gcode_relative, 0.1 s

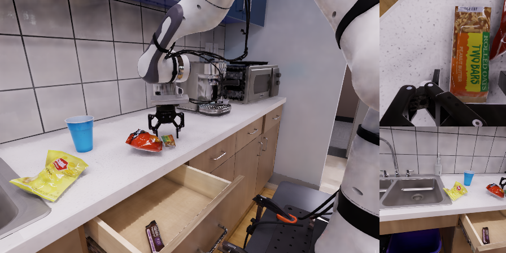R 619 -203 201, -8 7 -99, 66 75 0, 76. Camera 87 394 508, 55 -78 -31, -82 -58 0

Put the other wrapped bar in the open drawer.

G91 G1 X-0.4 Y0.3 Z0.4 A0.0 B0.0 C0.0 S76.1
